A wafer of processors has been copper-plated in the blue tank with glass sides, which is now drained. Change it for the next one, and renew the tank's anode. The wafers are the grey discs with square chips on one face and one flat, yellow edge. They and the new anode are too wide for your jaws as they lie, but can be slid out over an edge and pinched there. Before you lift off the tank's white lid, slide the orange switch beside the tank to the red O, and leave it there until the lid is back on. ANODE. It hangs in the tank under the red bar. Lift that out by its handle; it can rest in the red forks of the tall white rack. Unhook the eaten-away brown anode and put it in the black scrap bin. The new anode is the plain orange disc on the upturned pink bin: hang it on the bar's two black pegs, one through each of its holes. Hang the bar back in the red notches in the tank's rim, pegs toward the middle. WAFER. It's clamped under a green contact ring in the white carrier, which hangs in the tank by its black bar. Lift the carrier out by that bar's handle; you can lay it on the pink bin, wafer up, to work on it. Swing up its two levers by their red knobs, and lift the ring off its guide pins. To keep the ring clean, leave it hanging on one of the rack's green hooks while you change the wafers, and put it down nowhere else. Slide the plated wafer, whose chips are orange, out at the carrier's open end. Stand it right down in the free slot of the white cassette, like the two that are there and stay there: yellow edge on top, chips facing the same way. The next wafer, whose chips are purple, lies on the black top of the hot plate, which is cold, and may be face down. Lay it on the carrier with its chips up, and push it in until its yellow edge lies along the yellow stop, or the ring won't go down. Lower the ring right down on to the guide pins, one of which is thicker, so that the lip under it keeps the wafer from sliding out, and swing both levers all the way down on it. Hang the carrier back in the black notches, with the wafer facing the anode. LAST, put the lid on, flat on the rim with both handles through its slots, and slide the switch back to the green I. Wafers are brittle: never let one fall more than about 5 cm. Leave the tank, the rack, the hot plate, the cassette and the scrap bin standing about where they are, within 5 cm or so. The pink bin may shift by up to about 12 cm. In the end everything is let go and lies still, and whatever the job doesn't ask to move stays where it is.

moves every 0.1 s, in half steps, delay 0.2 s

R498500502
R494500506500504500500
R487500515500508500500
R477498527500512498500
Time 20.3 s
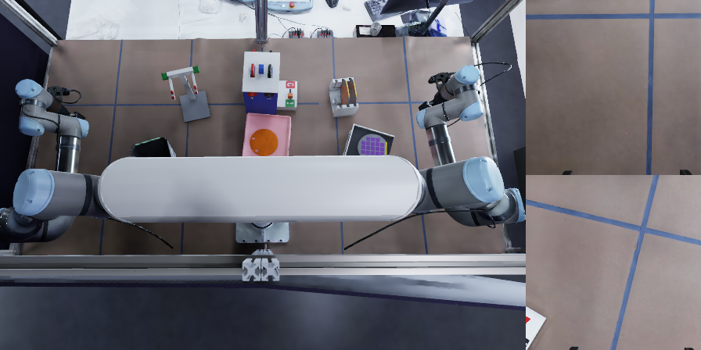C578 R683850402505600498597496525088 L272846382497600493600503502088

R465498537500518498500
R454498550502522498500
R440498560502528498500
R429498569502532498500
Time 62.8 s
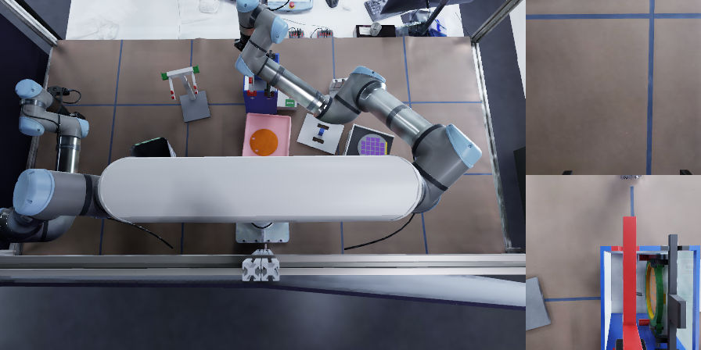C578 R476804446500600500600500497014 L272846382497600493600503502088

R502382498
R502432498
R502468498
R502486500
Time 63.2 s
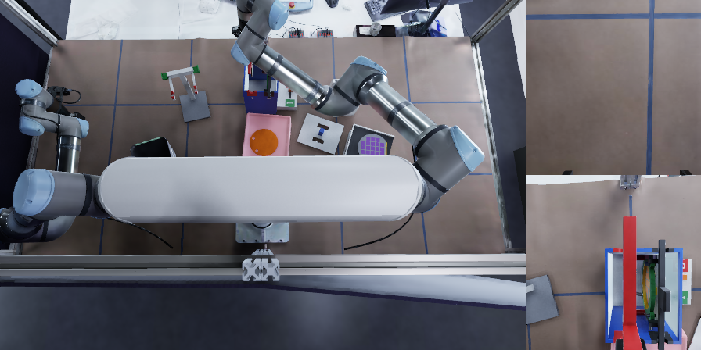C578 R476785446500600500600500497014 L272846382497600493600503502088

R502494500
hold
hold
hold
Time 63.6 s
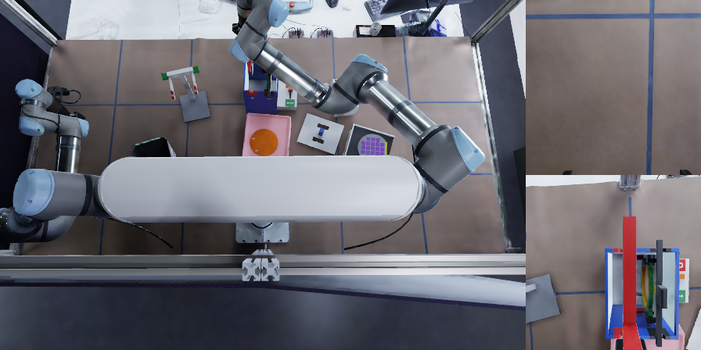C578 R476782446500600500600500497014 L272846382497600493600503502088

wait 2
R498500500500504500490
R498492500500516500490
R498480500500534500490
R498466500500554500490
R500454500500572500490
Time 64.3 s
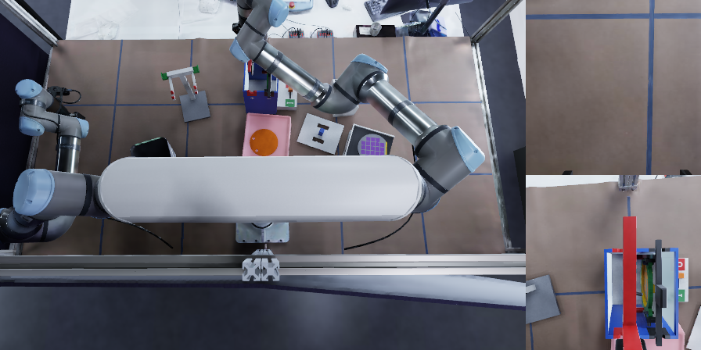C578 R477782446500600500600500494014 L272846382497600493600503502088

R500446500500584500490
R500442500500590500490
R500444500500588500490
R500450500500578500490
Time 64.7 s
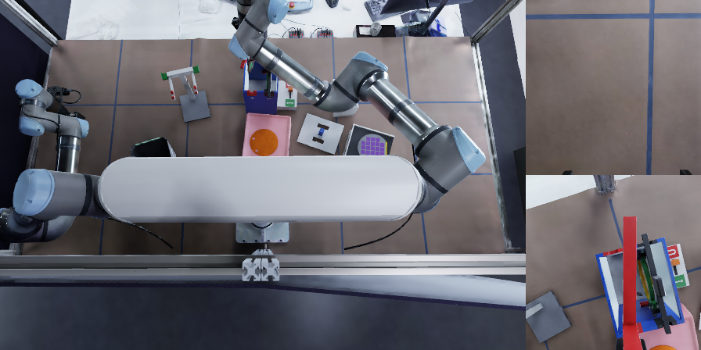C578 R476778446501600500595499468014 L272846382497600493600503502088

R500460500500560500490
R500472500500540500490
R500482498500524500490
R500490498500512500490
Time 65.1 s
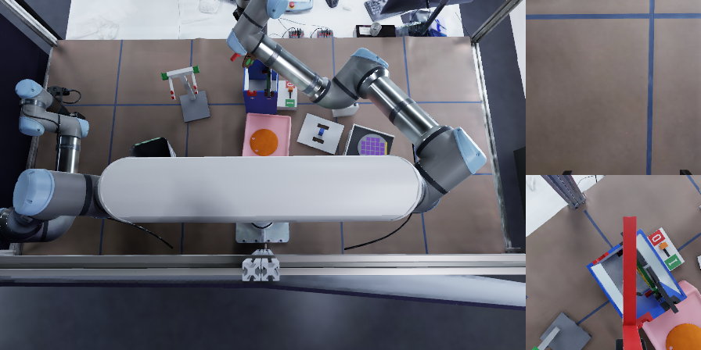C578 R476772446500600500580499439014 L272846382497600493600503502088

R500494498500506500490
R500496500
hold
hold
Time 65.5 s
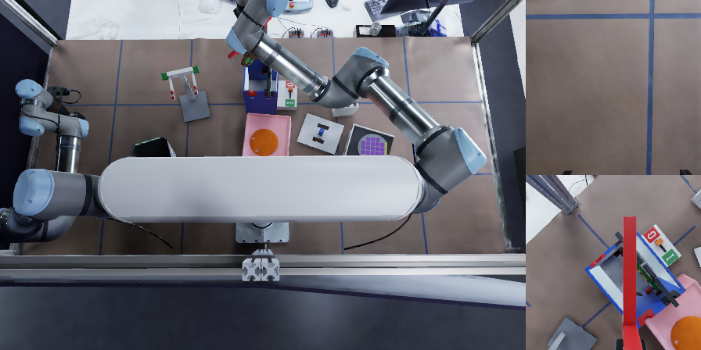C578 R476770446501600500575499434014 L272846382497600493600503502088

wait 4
L502500504500504500500
L509498514502512502500
L519494529502528504500
L536490551506546508500
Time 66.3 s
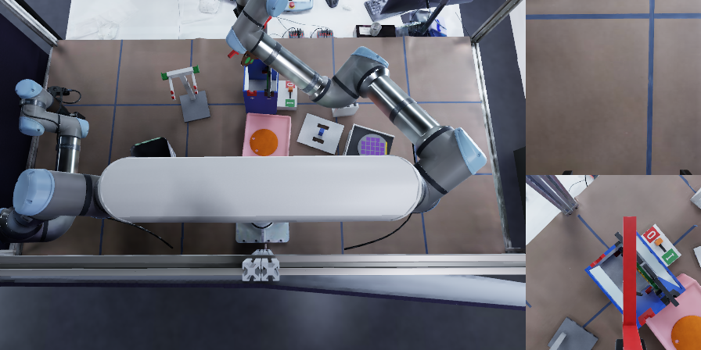C578 R476770446500600500574499433014 L272846382497600493600503501088

L553486574508566512500
L574482593511584516500
L594478612511600520500
L617474628513616522500
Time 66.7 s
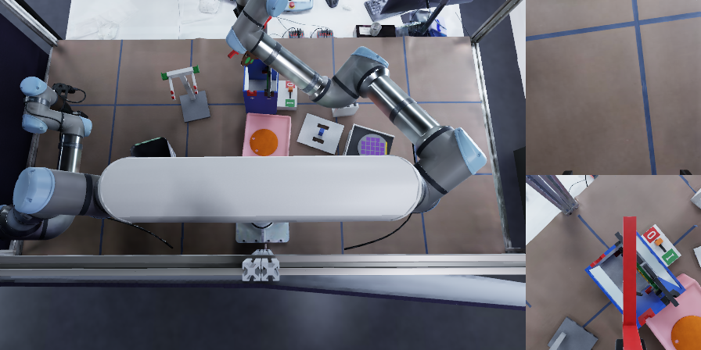C578 R476770446500600500575499433014 L276845387494600496599506485088

L642470641515628525500
L666466648517640527500
L692464651519648529500
L716458648521652531500
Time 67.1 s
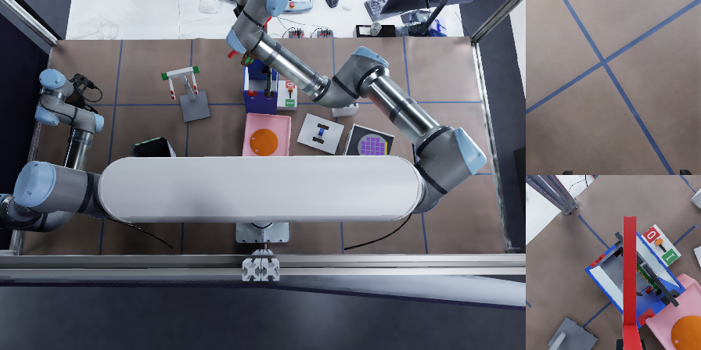C578 R476770446500600500575499433014 L288842401485599506581515443088

L674468611517618525500
L690464605519618527500
L708458598521620529500
L736450597525630531500
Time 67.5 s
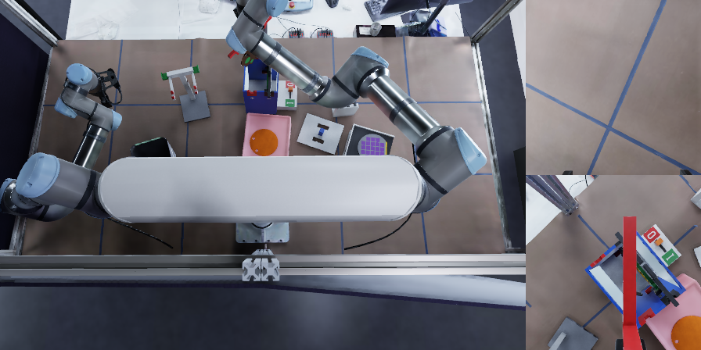C578 R476770446500600500575499433014 L311838418483596524534528410088

L693458575521604525500
L709454566525606525500
L718448554527604527500
L738442547531610529500
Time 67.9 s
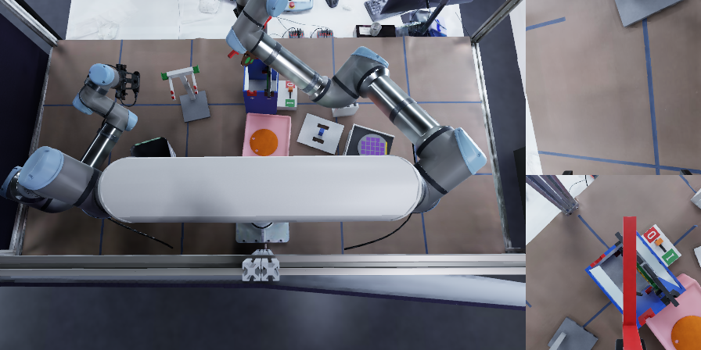C578 R476770446500600500575499433014 L335833430487591540484538409088

L750434536535612529500
L745432525537606527500
L731432513537598525500
L708434502535586523500
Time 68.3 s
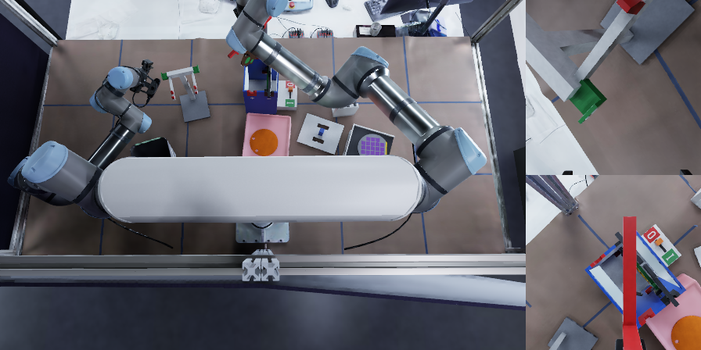C578 R476770446500600500575499433014 L362827436498584553443543430088

L678442495533572519500
L644450492527556515500
L604462492520540509500
L566476493512524506500
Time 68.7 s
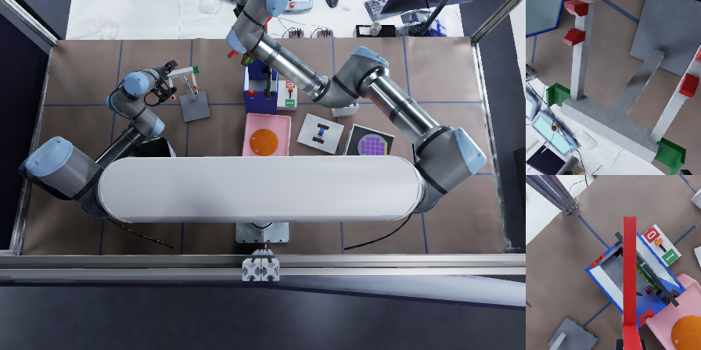C578 R476770446500600500575499433014 L387819437512576563419544462088

L538486495508514504500
L520492497504508502500
L512496498
L508496500
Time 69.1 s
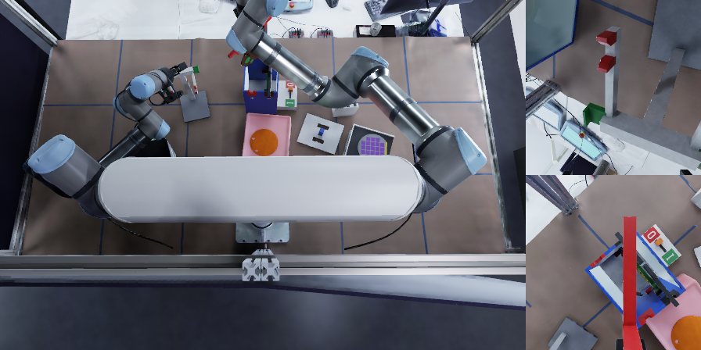C578 R476770446500600500575499433014 L396816436518573566413544476088

L506498500
L504498500
hold
hold
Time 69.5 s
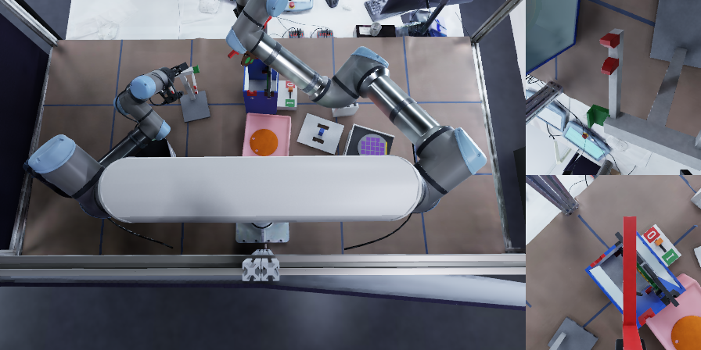C578 R476770446500600500575499433014 L397815436519572566413543478088

L508498502502504500500
L534494505508514504500
L572488507518530509500
L616480510529550515500
L658472508541566520500
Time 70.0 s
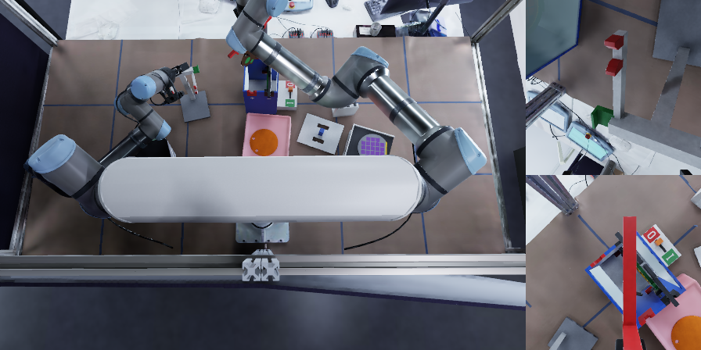C578 R476770446500600500575499433014 L399815436520571567412543480088

L694460502553578526500
L720450491563584528500
L731442479571586527500
L729436467575580525500
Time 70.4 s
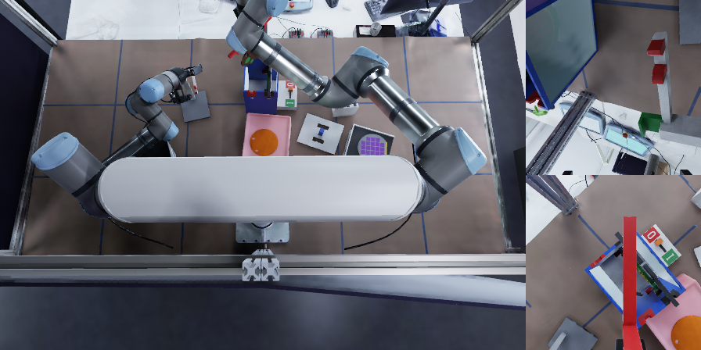C578 R476770446500600500575499433014 L417811437533563571408537510088

L715434458575572521500
L690436455571562517500
L656442456561550514500
L615456464546536508500
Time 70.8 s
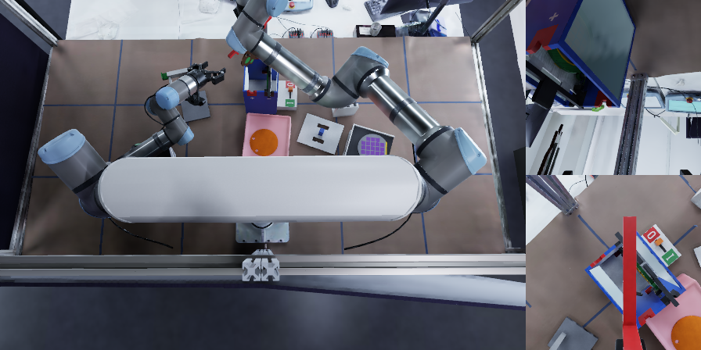C578 R476770446500600500575499433014 L444804434552546572415519549088

L573472475530522505500
L540484486518512503500
L520494493508506502500
L508498498
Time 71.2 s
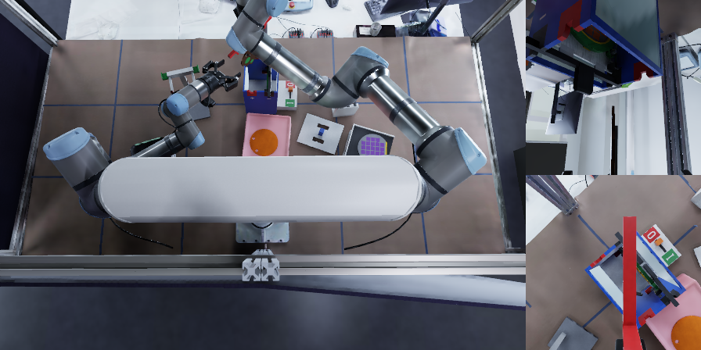C578 R476770446500600500575499433014 L460798429563533571425503566088

hold
hold
hold
hold
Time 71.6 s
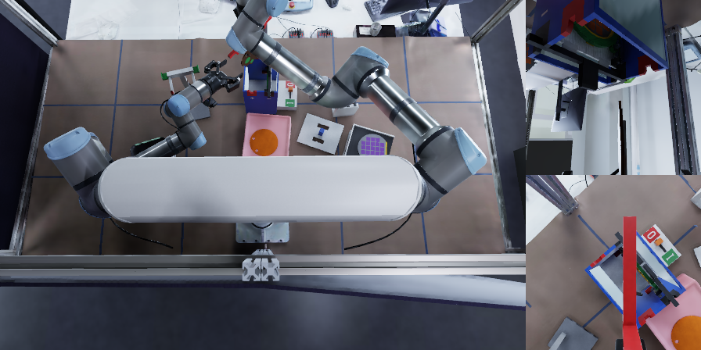C578 R476770446500600500575499433014 L461797428564531570426501567088

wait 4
L504504508500498500460
L510506512500498500460
L515508517500498500460
L517510519
L519510517500500500460
